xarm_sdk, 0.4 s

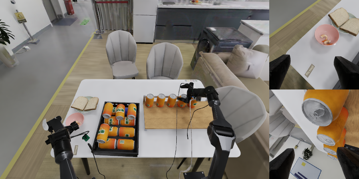R 566 -264 211, 57 52 -63, -82 32 -48, 77. L 241 464 229, 50 43 -75, 65 -76 -1, 83. Camera -82 75 895, 70 0 -71, 1 -100 1
right.set_servo_cartesian([566.1, -264.2, 211.3, -143.0, 37.5, -86.4])
right.set_gripper_position(790)
left.set_servo_cartesian([241.2, 464.3, 228.8, -179.2, -41.4, 39.7])
left.set_gripper_position(850)

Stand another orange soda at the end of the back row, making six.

right.set_servo_cartesian([547.1, -198.1, 198.8, -142.0, 26.4, -71.6])
right.set_gripper_position(782)
left.set_servo_cartesian([241.3, 464.2, 228.8, -179.3, -41.4, 39.8])
